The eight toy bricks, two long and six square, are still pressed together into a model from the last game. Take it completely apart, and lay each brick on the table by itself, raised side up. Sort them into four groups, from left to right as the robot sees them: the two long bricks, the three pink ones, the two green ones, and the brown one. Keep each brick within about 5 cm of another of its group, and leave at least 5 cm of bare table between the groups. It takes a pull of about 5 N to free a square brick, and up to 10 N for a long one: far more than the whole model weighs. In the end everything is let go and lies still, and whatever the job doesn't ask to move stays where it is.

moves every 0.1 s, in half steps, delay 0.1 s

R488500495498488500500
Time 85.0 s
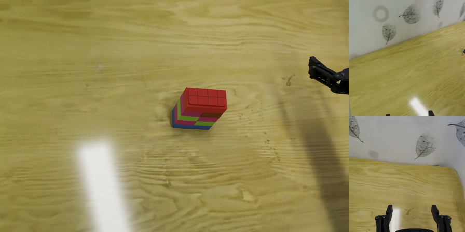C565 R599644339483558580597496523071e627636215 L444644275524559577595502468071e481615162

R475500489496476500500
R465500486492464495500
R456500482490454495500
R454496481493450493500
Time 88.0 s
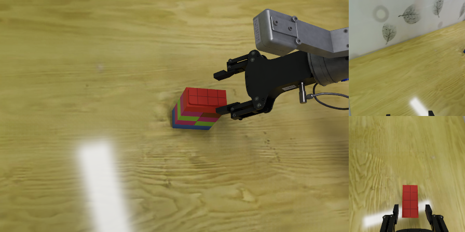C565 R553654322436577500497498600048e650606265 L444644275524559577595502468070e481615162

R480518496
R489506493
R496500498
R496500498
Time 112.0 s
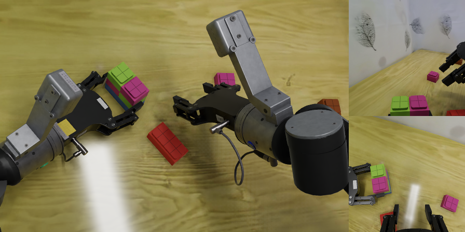C565 R540658321464577552582499557047e637620261 L521672331571523567568500427063e479635208

R414496495502466500500
R431518525500482498500
R451532543
R466538539
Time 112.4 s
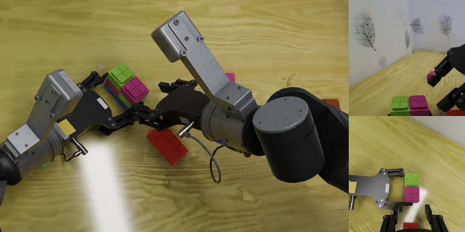C565 R526661324457577547573499568047e631618267 L521672331571523567568500427063e479635208

R477536530
R488522515
R497506506
hold
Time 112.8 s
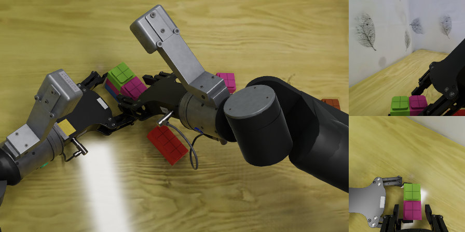C565 R523666327457578547573499568047e627617269 L521672331571523567568500427063e479635208

hold
hold
R502498500500500502460
R504498498500500502460
R506500501502500500465
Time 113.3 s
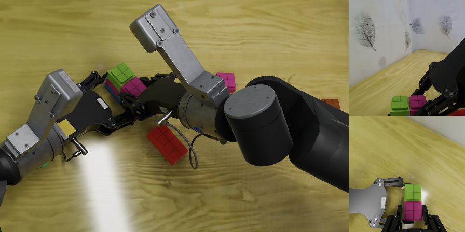C565 R523666327457577547573499568031e627617269 L521672331571523567568500427063e479635208

R502500498500500500469
R502492498500500500469
R502486498500500500469
R500478500
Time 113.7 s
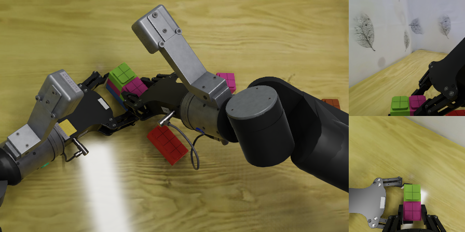C565 R523666327457577547573499568031e627617269 L521671331571522566568500427063e479635208

R498472500 L494504499
R496460500 L492506501
R494452499e502482516 L490512501
R492462499e502484516 L488516501
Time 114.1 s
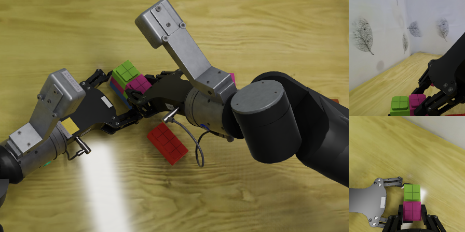C565 R524661327458578547573499568031e627617270 L522670331572522566568501426063e479635208

R502488504
hold
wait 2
R524498500500510500490
R546498501500520500490
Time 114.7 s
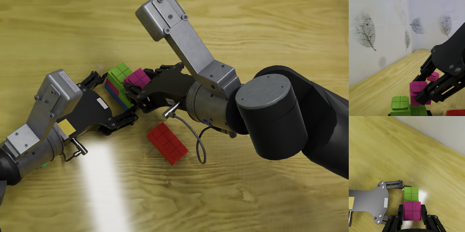C565 R525658327458577549575499566031e629616270 L521672331571523567568500427063e479635208

R576504500498534500490
R597508498498544500490
R607518495498546502490
R609526493498546502490
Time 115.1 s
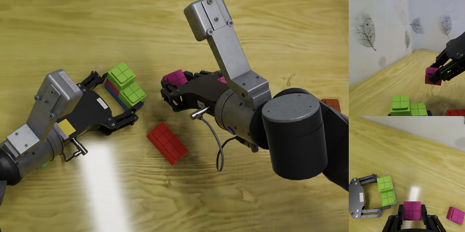C565 R543658328474577559591499542031e634620262 L521672331571523567568500427063e479635208

R611536493498548500490
R607542493498546500490e522528436
R575554493498532500490e512526443
R543566492498520502490
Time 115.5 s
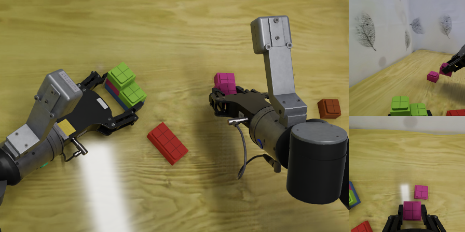C565 R563665329493576564599499512031e639624252 L521672331571523567568500427063e479635208

R519562494498508500490
R509554495
R504532496
R504514496e495508487
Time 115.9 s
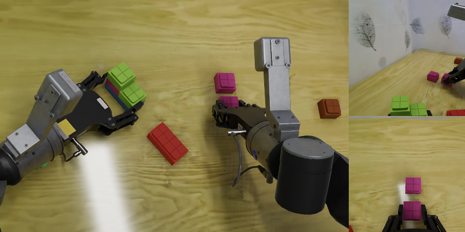C565 R565675328495577564600499509031e640626248 L521671331571523567568500427063e479635208

Re495508489
R498502498
hold
hold
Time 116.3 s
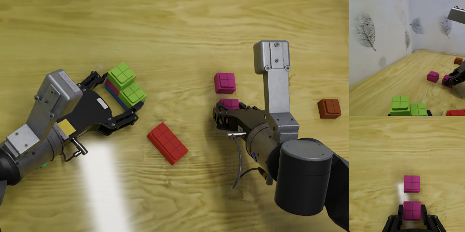C565 R566675328495577564600499509031e640627247 L521671331571523567568500427063e479635208

R498496500500500500517
R498490500500500500517
R498466500500500500515
R496444502
R458436498502480502500e483506506
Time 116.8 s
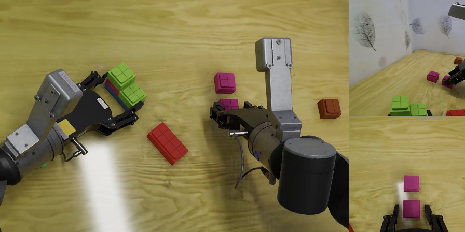C565 R566670328496577563600498509047e638627248 L521671331571523567568500427063e479635208

R422440492502462502500e479504514
R401452486500454502500
R395460488500448502500
R393464489502446502500
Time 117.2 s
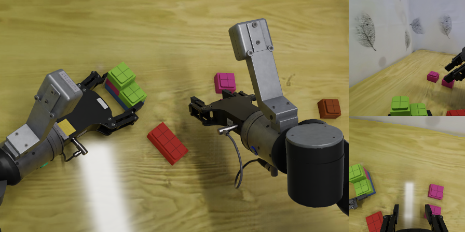C565 R547661324474578557591500541047e634626253 L521671331571523567568500427063e479635208

R396466492502448500500
R402482510502460498500
R408496531504470498500
R430520541502484500500
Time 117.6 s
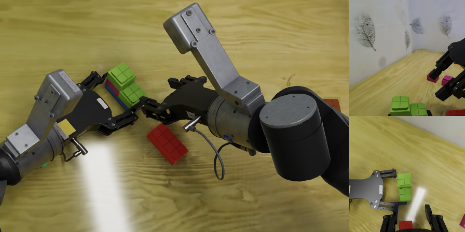C565 R526658324457577547574500567047e629621264 L521671331571523567568500427063e479635208

R451532549e461472544
R468540539e471478533
R477536532
R488522517
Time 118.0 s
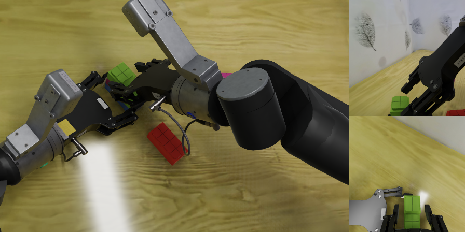C565 R518665332456577547573500568047e622617271 L521671331571523567568500427063e479635208

R495506506
hold
hold
hold
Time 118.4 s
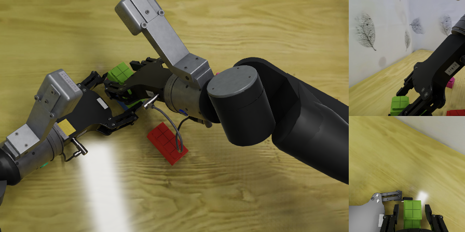C565 R518666333457577547573500568047e621616272 L521671331571523567568500427063e479635208

hold
R502500500500500498460
R502500500500500498460
R500500500500500500465
R500500500500500500469
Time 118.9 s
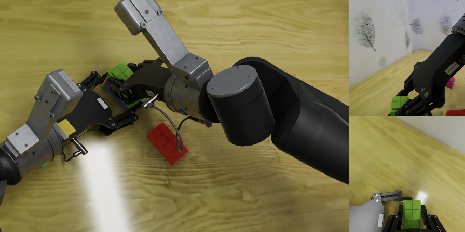C565 R518666333457577547573499568031e621616272 L521671331571523567568500427063e479635208

R500492500500500500469
R500486500500500500469
R500478500
R498472500 L498504500
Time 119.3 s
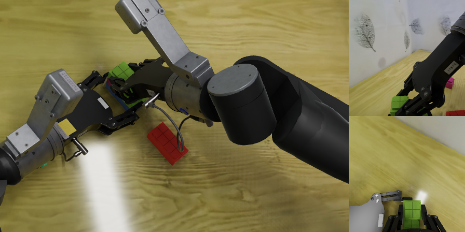C565 R518664333457578547573499568031e621616273 L521671331571522566568501427063e479635208

R498464500e505484515 L498504500
R498460500e504480517
R501472506
R502490504
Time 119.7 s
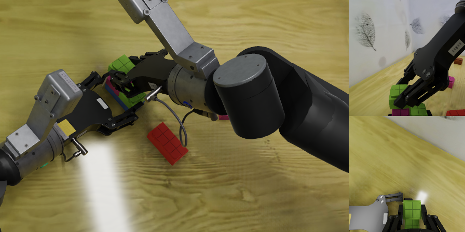C565 R517658333457577547573499568031e621614274 L521672331571523567569500427063e479635208

hold
hold
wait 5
R526498501500506500490 L500500500500500500514
R550498501500514500490 L500500500500500500508
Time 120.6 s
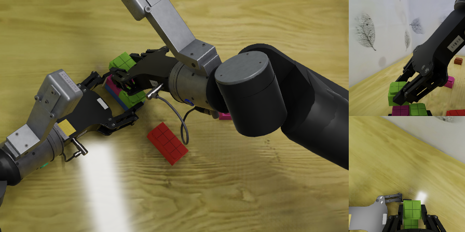C565 R519657333458577548574499567031e623614273 L521671331571523567568500427063e479635208

R586504503500522500490 L500500500500500500506
R606506501500528502490
R622514502498532500490 L498508500498500502500
R621518498498530500490 L496516498496500504500
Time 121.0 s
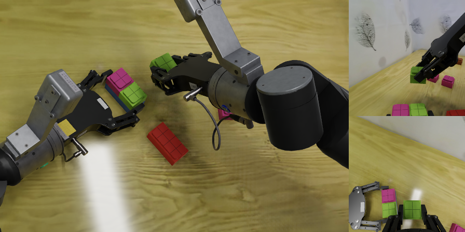C565 R539658334467577555586499552031e634616266 L521672331571523567568500427069e479635208

R623520500500530500490 L496520496495500506500
R625522500498532500490 L496520496495500506500
R625524498498532500490 L500512496
R623522500500532500490e552500441 L500506498
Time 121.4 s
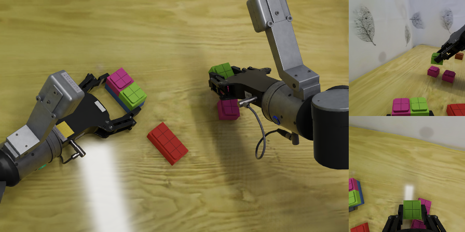C565 R564661336480577561595500531031e647616256 L520675330570527566569501427069e478635208

R623524498498532498490e546500440 L502504498
R621526498498532500490
R589542497498522500490
R559560496498514498490
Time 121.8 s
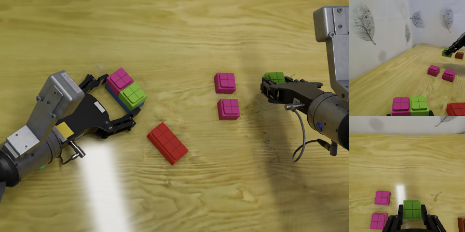C565 R586665336493577564599500511031e655615247 L520675330570527566569501427069e478635208

R527562495498506498490
R509558495
R500534496
R498514496
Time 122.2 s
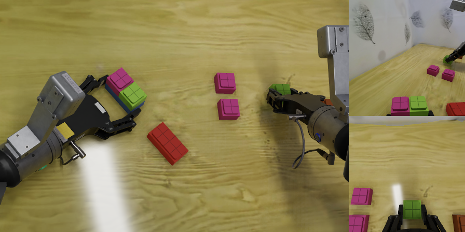C565 R590675336496577564600498509031e656616245 L520675330570527566569500427069e478635208

R498502498
R498502498
R498502498e495508493
Re495508493
R494504497
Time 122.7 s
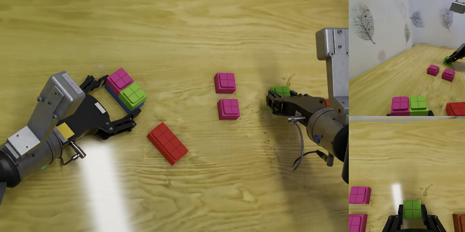C565 R590675336496577564600499509031e656616244 L520675330570527566569500427069e478635208

hold
hold
hold
hold
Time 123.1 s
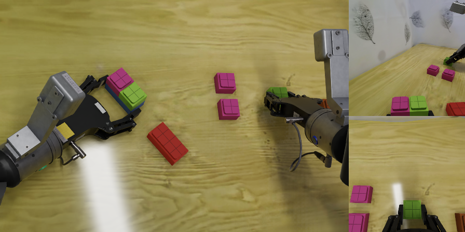C565 R589675336495577564600499509031e656617244 L520675330570527566569500427069e478635208

hold
hold
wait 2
R502494500500500500518 L500500500500500500489
R500488500500500500518 L500500500500500500489
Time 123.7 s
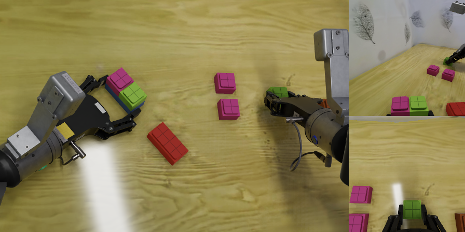C565 R589676336495577563600499509032e656617244 L520675330570527566569500427067e478635208

R500464500500500500515 L500500500500500500493
R500442500 L500500500500500500495
R457440490502484500500 L500500500500500500495
R412452475502470500500 L500500500500500500495
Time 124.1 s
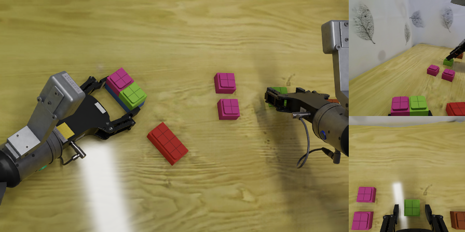C565 R587667335493578563599498513047e655617245 L520675330570527566569500427064e478635208

R381470462502462502500 L500500500500500500505
R373480459502458502500e462524518
R372486455500458502500e456526522
R370484455500458502500
